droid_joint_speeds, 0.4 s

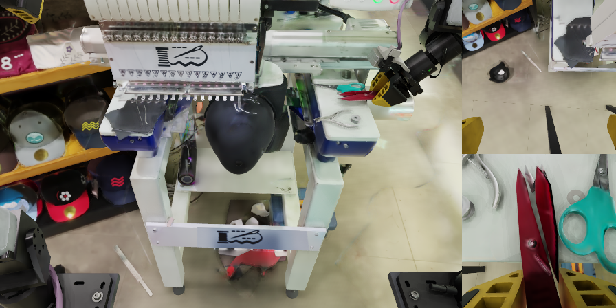R joints -13 152 129 -79 -40 -108, 471 -309 13, -1 66 -75, 100 2 0, 22. L joints 13 77 96 -83 5 12, 273 358 303, 44 1 -90, 1 -100 0, 94. Camera -193 33 510, 69 0 -72, 0 -100 0

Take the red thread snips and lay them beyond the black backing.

[0.03, -0.40, -0.29, -0.07, -0.01, 0.04, 0.87, 0.02, -0.45, -0.86, 0.49, 0.46, 0.54, 0.00]
